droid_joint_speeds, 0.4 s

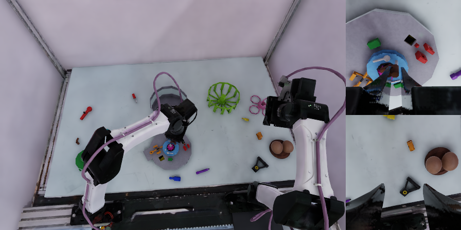R joints -18 69 71 -62 -3 -4, 251 -384 215, 49 -12 -86, -23 -97 0, 51. L joints -51 119 94 -52 -5 -22, 266 -22 73, 22 -14 -96, -47 -88 2, 10. Camera -91 5 923, 49 -2 -87, -7 -100 -1

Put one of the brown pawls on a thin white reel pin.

[0.00, 0.00, 0.00, 0.00, 0.00, 0.00, 0.38, 0.00, 0.00, 0.00, 0.00, 0.00, 0.00, 1.00]
